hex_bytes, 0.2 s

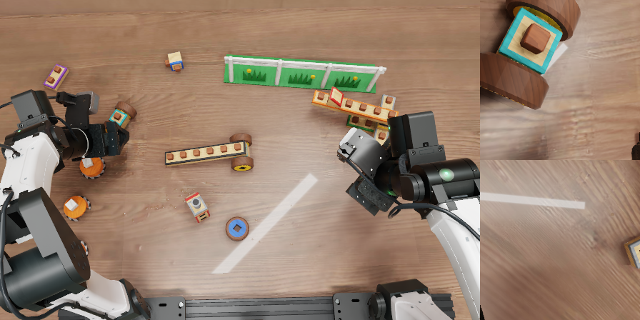R 240 736 230, -12 93 34, 63 -20 75, 77. L -285 824 343, 34 82 47, 93 -35 -8, 78. Camera 903, 0 94 33, 100 0 0

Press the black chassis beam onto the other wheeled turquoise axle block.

8008008008008008002B07F388D7F683577865F2A5
